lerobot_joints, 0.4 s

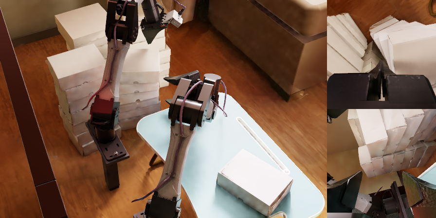R joints 44 137 81 35 -54 77, 273 273 337, -17 96 -21, -3 -22 -98, 86. L joints 45 132 130 -88 15 79, 314 514 388, 18 -18 -97, -56 -83 5, 0. Camera -263 -744 1341, 32 64 -69, 89 -45 0
{"right_j1.pos": 43.7, "right_j2.pos": 137.1, "right_j3.pos": 80.6, "right_j4.pos": 35.1, "right_j5.pos": -54.1, "right_j6.pos": 76.5, "right_grip.pos": 99, "left_j1.pos": 45.3, "left_j2.pos": 132.2, "left_j3.pos": 130.4, "left_j4.pos": -88.3, "left_j5.pos": 14.8, "left_j6.pos": 78.8, "left_grip.pos": 0}

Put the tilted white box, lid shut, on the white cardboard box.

{"right_j1.pos": 45.2, "right_j2.pos": 140.9, "right_j3.pos": 80.5, "right_j4.pos": 46.1, "right_j5.pos": -51.3, "right_j6.pos": 80.1, "right_grip.pos": 100, "left_j1.pos": 45.3, "left_j2.pos": 132.2, "left_j3.pos": 130.4, "left_j4.pos": -88.3, "left_j5.pos": 14.8, "left_j6.pos": 78.8, "left_grip.pos": 0}
